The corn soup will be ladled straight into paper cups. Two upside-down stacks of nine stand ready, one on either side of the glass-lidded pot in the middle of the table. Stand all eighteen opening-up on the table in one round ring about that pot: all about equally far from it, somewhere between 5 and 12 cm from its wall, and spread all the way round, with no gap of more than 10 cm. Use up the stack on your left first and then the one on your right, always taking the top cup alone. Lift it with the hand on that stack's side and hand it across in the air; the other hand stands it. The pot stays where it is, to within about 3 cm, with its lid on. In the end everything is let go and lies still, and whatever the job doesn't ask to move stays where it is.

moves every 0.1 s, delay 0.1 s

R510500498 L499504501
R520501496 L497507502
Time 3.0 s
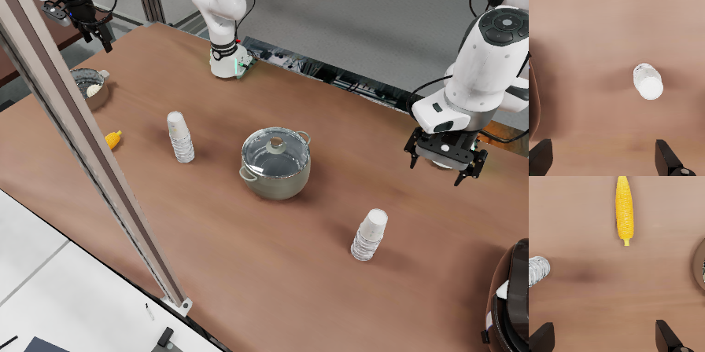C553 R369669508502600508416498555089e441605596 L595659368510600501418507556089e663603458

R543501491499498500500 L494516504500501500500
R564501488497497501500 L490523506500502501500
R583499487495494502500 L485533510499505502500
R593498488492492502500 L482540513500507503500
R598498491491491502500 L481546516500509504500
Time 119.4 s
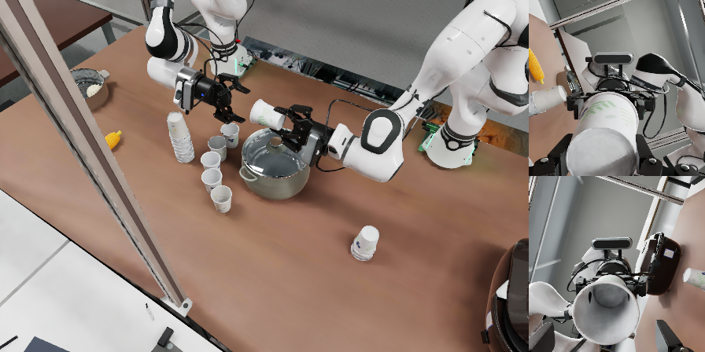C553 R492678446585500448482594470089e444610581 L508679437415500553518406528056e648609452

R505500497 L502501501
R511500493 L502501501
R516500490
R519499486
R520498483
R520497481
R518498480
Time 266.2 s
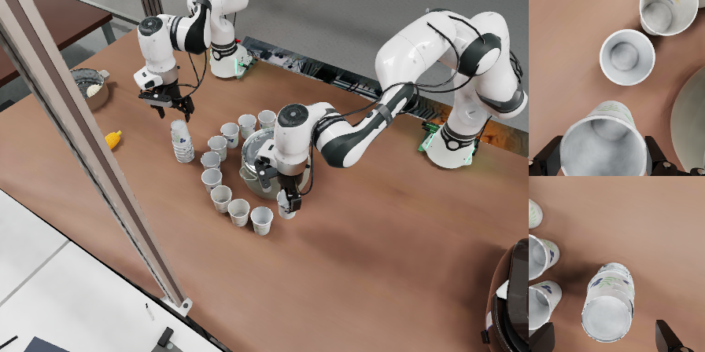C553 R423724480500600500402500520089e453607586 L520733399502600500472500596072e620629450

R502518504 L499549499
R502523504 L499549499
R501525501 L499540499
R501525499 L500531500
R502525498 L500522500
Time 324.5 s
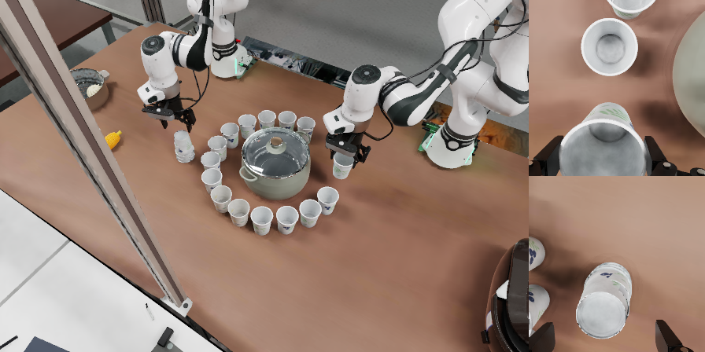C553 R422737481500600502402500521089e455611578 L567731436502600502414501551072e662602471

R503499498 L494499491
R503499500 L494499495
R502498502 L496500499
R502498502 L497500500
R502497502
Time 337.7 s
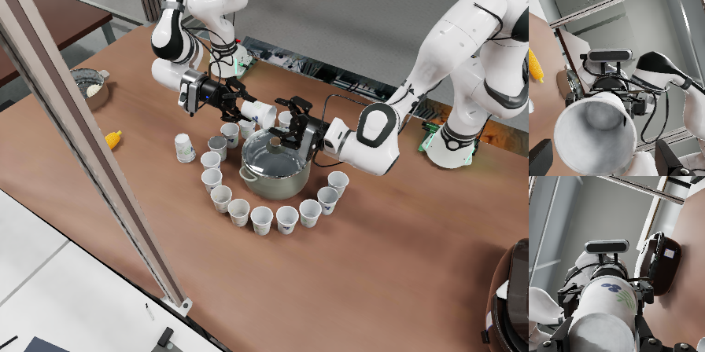C553 R495679444585500448482594470056e459611578 L505678440415501553518406530089e644609457

L486505497
L489504499
L494502499
hold
L502498499
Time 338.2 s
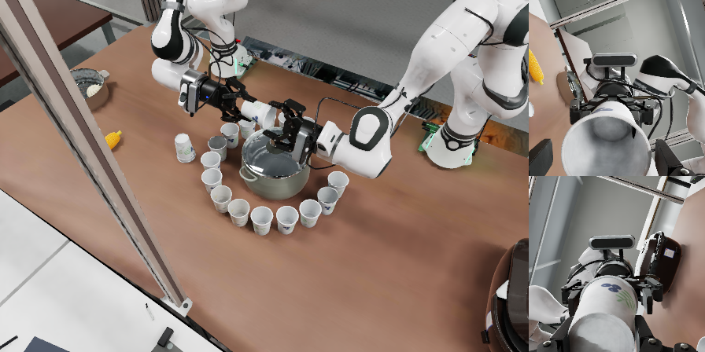C553 R495679444585500448482594470056e459611578 L500680440415500553518406529089e641611456

L504497499
L504497500
L504497501
L504497502
L504497502
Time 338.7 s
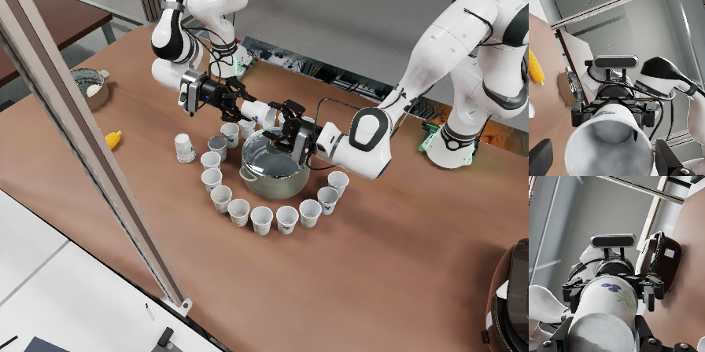C553 R495679445585500448482594470056e459611578 L501680440415500553517406529089e641611456

L504497502
L504498502
L504499502500500500460
L504500502500500499460
L503501502500500499460
L503502502500500499460
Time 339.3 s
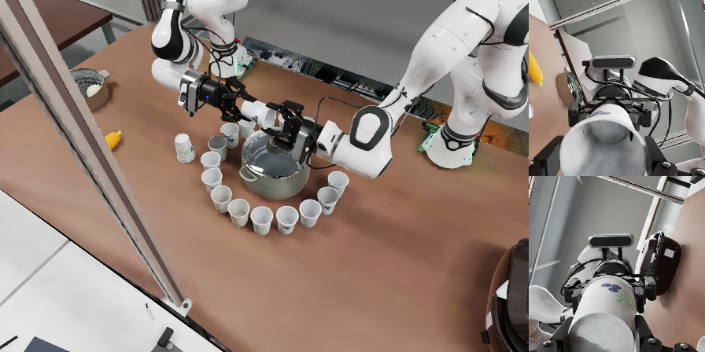C553 R495679445585500448482594470056e459611578 L501679440415500552518406529072e642611456

L502502501500500499460
L501502501500500500460
hold
hold
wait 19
R499499499500500500534
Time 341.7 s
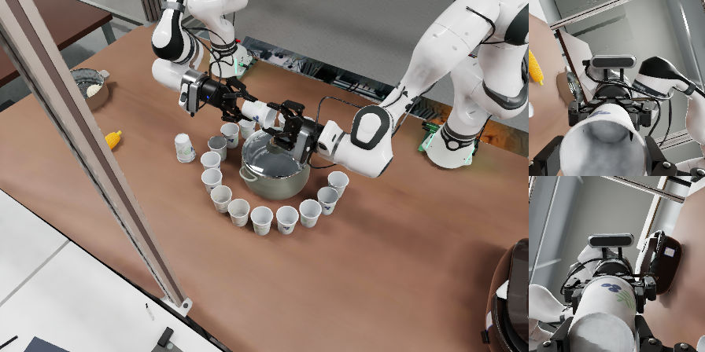C553 R496679445585500448482594470056e458611578 L501679440415500552517406529072e642610456

R499499499500500500534
R490499504500500500534 L509500495
R484500510501500500525 L517499489
R471505523504498504512 L533500488497498494490
R461509536507497507500 L549502489496496488490
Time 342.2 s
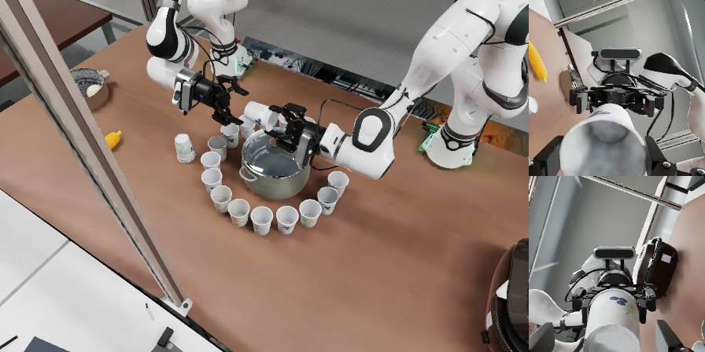C553 R488679445584502446478593470089e456610580 L504683439414502551515405528072e645609458

R456512541512497513500 L556504497494493479490
R457512541516499518500 L557502504493491473490
R463513538519500522500 L553501510493489470490
R470513535520500524500 L548500513493489469490
R473517532520500524500 L545503514493489469490
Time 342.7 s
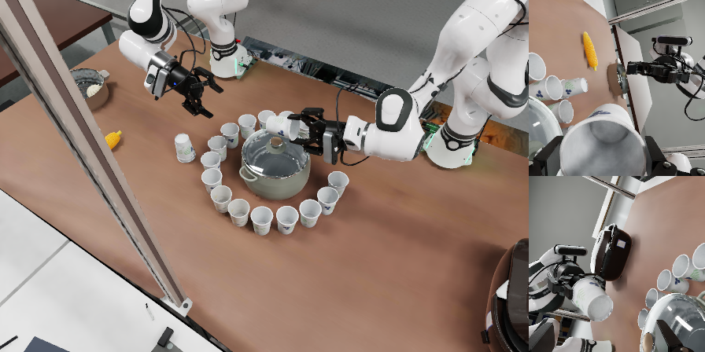C553 R465685457579535449453587485089e450606590 L523691439415534540479408534072e661603465

R474522530520500525500 L542506512493489469490
R475528528521500525500 L539508509492488469490
R476531526521500526500 L537508508492488469490
R478533523521500526500 L535508507492487470490
R478534520520500527500 L534508506492487470490
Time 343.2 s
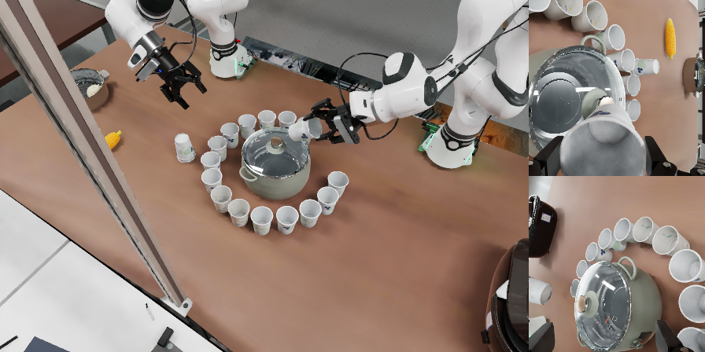C553 R447693468559571462424565504089e446604600 L539699445435572526438430536072e675600475

R479536517520500527500 L534510504492486471490
R479538516520500527500 L534511502491486471490
R480541515521501528500 L533512503492486470490
R480546513521501528500 L533512503492487469490
R480555510521501529500 L531513502491487470490
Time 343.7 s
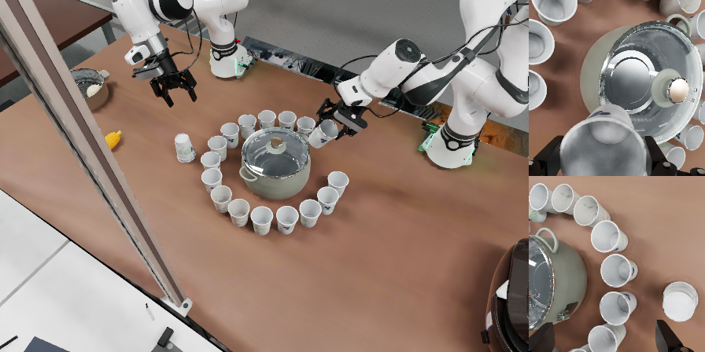C553 R433704477528594481406531516089e447604599 L554709450468594511410466529072e678601482

R479563508520501529500 L527513502491487470490
R482573505516501522500 L526522503492489476490
R484580503512501516500 L524531504494491481490
R490578503508501509500 L516538502496494489490
R493573505506501506500 L512541500497496494490
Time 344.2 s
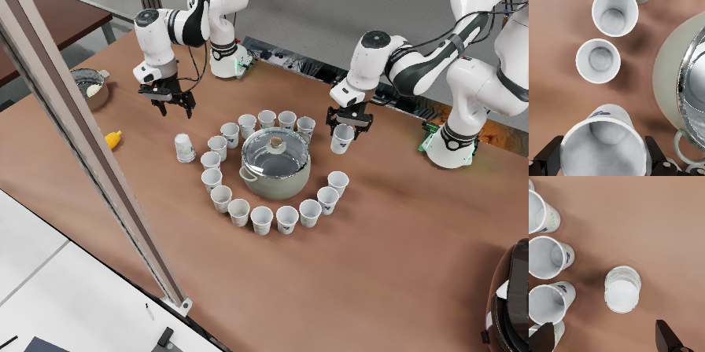C553 R424726480503600496402503519089e452607588 L569721455499600502402498520072e674601484

R499558505505500503500 L503534496497497498490
R504544504503500500500 L496525493497498501490
R508529502 L490511492497499502490
R510519502 L486502492497499502490
R512514502 L485496492497499502490
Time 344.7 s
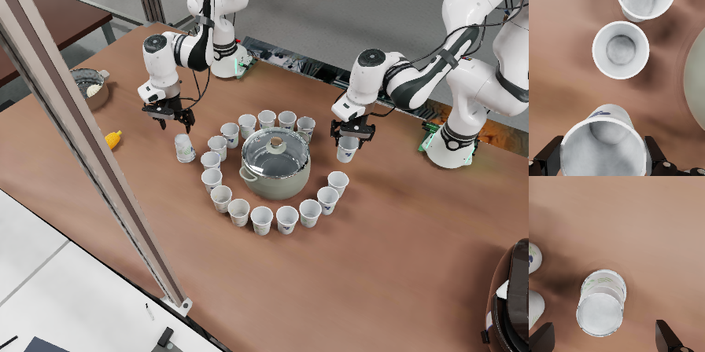C553 R421739481498600499402499519089e456610579 L574732456502600503402501518072e670601482

R512512503502500498500 L484493492497499502490
R512512503502500498500 L485493492497499502490
R512512503502500498500 L485493492497499502490
R511511503 L486494493
R507509502 L488495496
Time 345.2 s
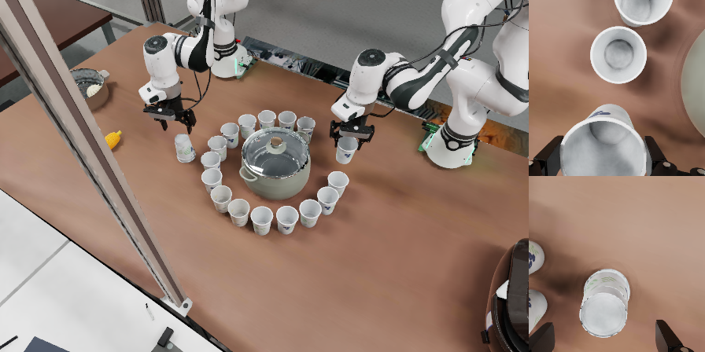C553 R423740481500600499402500519089e456611579 L572731454500600500402500517072e670601482

R504506501 L492498498
R501502500 L496500500
hold
R500497498
R500497498
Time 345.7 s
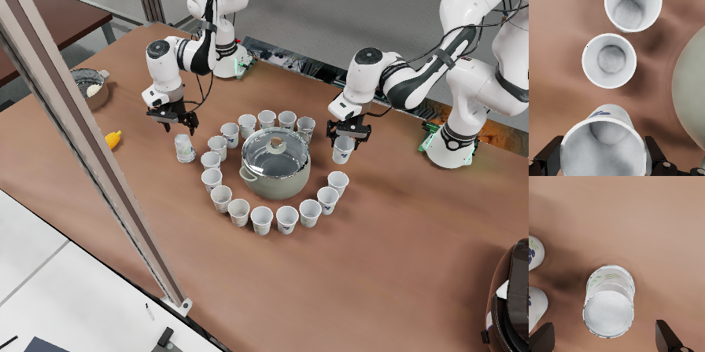C553 R424742482500600501402500519089e457611577 L569731454500600501401500517072e668601481

R500497498
R500497498
R500497498
R500498499
hold
hold
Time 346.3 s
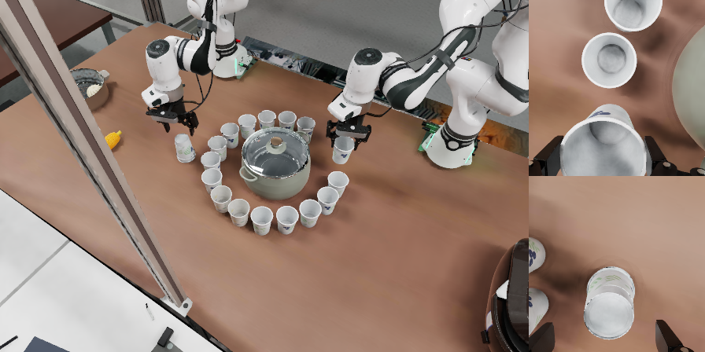C553 R424742481500600500402500519089e457611577 L569731454500600501401500517072e668601481

hold
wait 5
R500502501 L501507500
R500504501 L501515500
R500509501 L501529501
R499513501 L500543502
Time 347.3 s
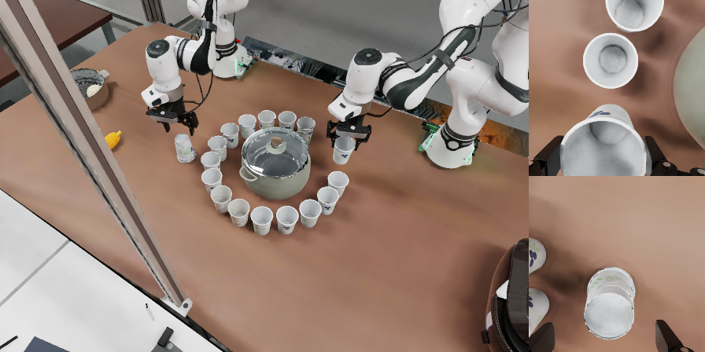C553 R424742481500600500402500519089e457611577 L570732454500600500401500517072e667601479

R498519502 L499551503
R497523502 L498553503
R496525501 L497547503
R497525501 L496539503
R497524501 L496530503
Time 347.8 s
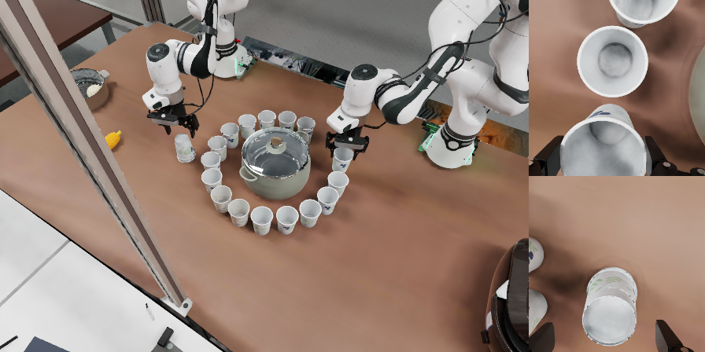C553 R424746481501600500402501519089e458613575 L571747454501600499402501517072e659602473

R498523501 L497524503
R499521501 L497520503
R499519501 L497518502
R498517501 L497518502
R498515501 L498519502
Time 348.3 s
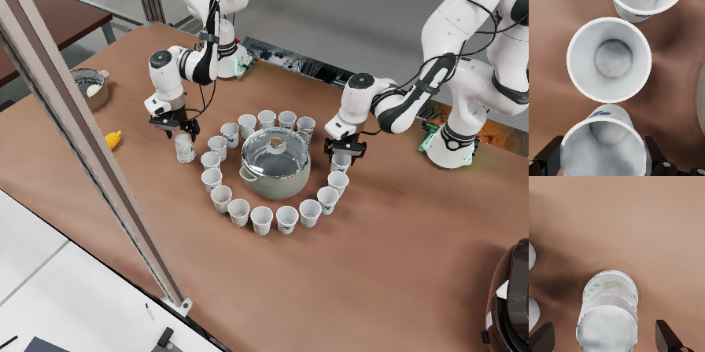C553 R424751481500600501402500519089e459615572 L571752454501600499402501518072e654604468

R497512501 L498516502
R497510501 L498513502
R498508501 L498510501
R498508501 L498508500
R498508501 L498508500
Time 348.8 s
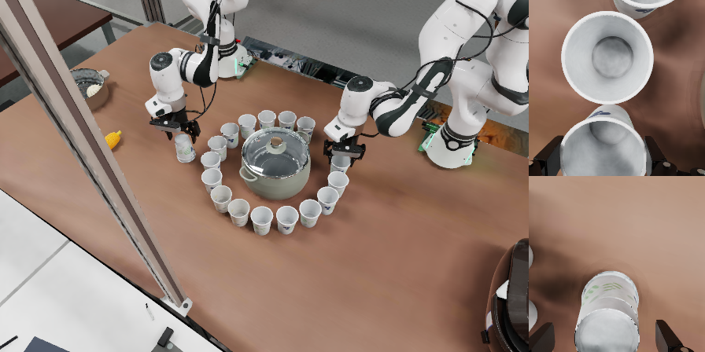C553 R424752481500600500402500519089e460615571 L570754454501600499402501518072e652605466

R498507502 L499507500
R498505502 L500506501
R499503501 L501504500
hold
hold
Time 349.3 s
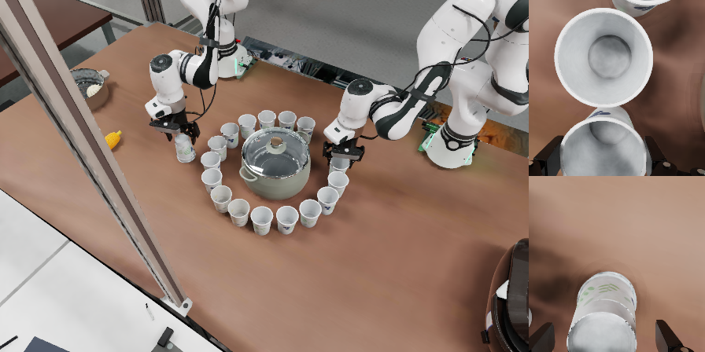C553 R423755482500600500402500519089e459616570 L570757454500600501401500517072e651605465

hold
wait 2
R500499500500500500460 L501499500499500500518
R500499500500500500460 L501499500499500500518
R500498500500500500460 L501499500499500500518
R500498500500500500460 L501499500500500500511
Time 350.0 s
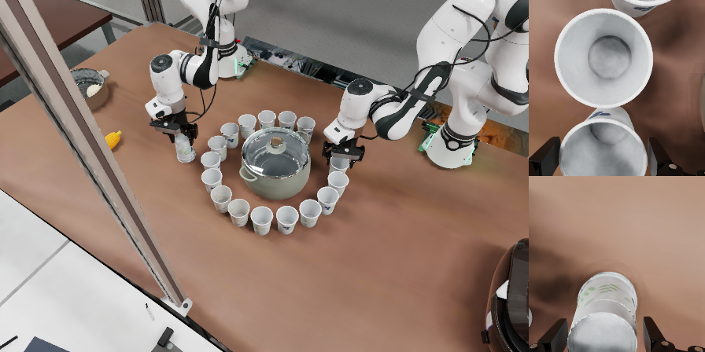C553 R423755481500600500402500519056e459616570 L570757454500600500401500517090e651605465

R500498500500500500460 L500491500
R500499500500500500460 L500483500
R500489500500500500460 L500464500500501501500
R500479500 L500445500501501502500
R500454500 L497430500502505509500
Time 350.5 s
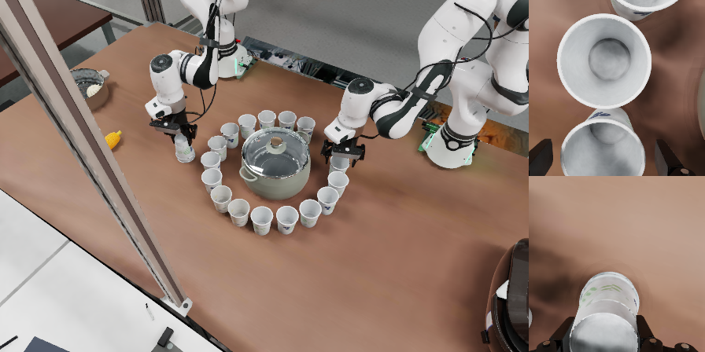C553 R423754481500600500402500519056e458615572 L570753453499600501401499516089e655604469

R501431501 L494421501502507516500
R507412501499501496490 L493425502503510522500
R514403500497501492490 L496433502504511525500
R522413498492501484490 L495441501504511527500
R526427496488501479490 L490446500505511528500
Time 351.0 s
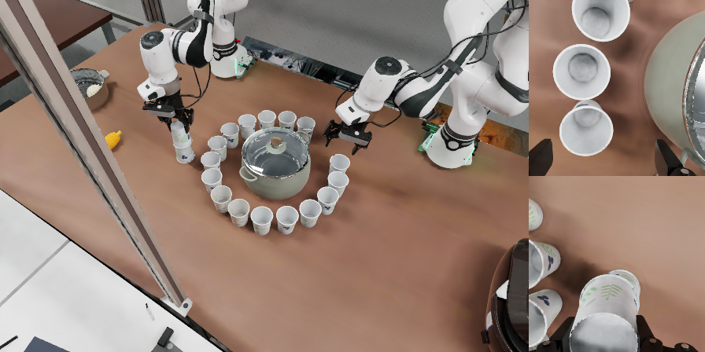C553 R426728478507600495402508518056e454609583 L564728451475597506407474525089e673601481

R532444493486501474490 L485450500505512528500
R534456492485500472490 L480452500506512529500
R536465492485499471490 L475453499506512529500
R538468491484499471490 L472453499506512529500
R540468490484499471490 L468454498506512529500
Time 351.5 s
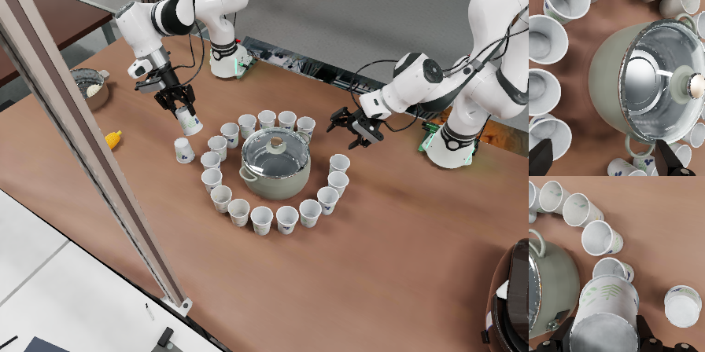C553 R439709471541587473412546513056e449605594 L559712446445582517425443533089e686601479

R541467490484499471490 L463451497506512530500
R542467489484499471490 L458451497506512531500
R543467489483499470490 L454452495506512531500
R543469488483499470490 L451455492506512531500
R542472487483499470490 L447460489506512531500
